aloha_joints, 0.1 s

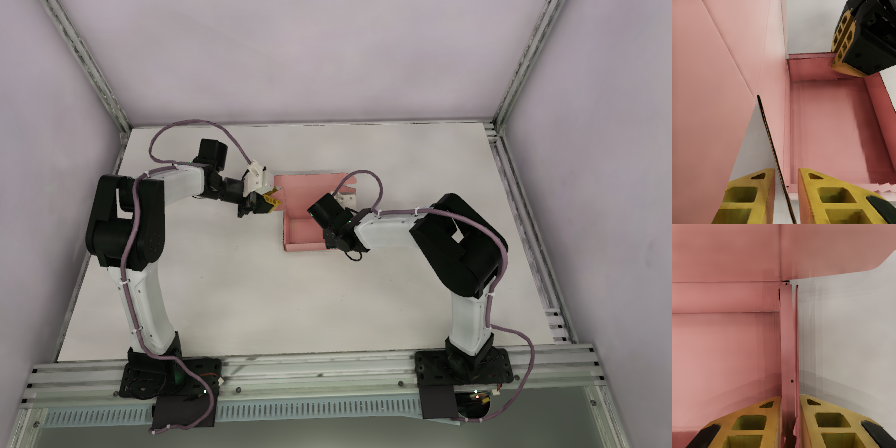R joints 45 108 58 -14 24 37, 340 -67 30, 58 0 -82, 1 -100 1, 6. L joints -9 116 74 -24 58 68, 394 95 95, 7 -87 -49, -100 -3 -8, 9. Camera -179 -23 900, 53 -3 -85, -4 -100 1
[-0.161, 2.023, 1.284, -0.422, 1.011, 1.191, 0.10, 0.777, 1.880, 1.019, -0.239, 0.421, 0.650, 0.06]

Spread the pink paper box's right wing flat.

[-0.161, 2.024, 1.285, -0.422, 1.013, 1.191, 0.09, 0.777, 1.880, 1.019, -0.239, 0.421, 0.650, 0.00]
